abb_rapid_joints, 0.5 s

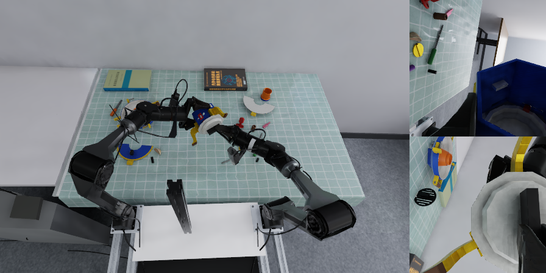R joints 17 64 -33 -71 -42 -43, 251 -77 293, 54 84 -9, -13 19 97, 10. L joints -25 90 -69 -79 51 3, 320 -13 292, 21 -92 -33, 14 -30 94, 88. Camera -194 -8 968, 52 -2 -85, -1 -100 2
T_ROB_R: MoveAbsJ [16.8,63.6,-32.8,-71.4,-41.5,-42.5], vmax, fine, tool0;
T_ROB_R: g_MoveTo 9.9;
T_ROB_L: MoveAbsJ [-24.6,90.2,-69.2,-78.9,51.2,3.1], vmax, fine, tool0;
T_ROB_L: g_MoveTo 87.9;

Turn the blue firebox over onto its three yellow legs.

T_ROB_R: MoveAbsJ [14.9,66.3,-30.5,-63.7,-49.0,-43.7], vmax, fine, tool0;
T_ROB_R: g_MoveTo 0.0;
T_ROB_L: MoveAbsJ [-24.6,90.2,-69.2,-78.9,51.2,2.9], vmax, fine, tool0;
T_ROB_L: g_MoveTo 46.4;
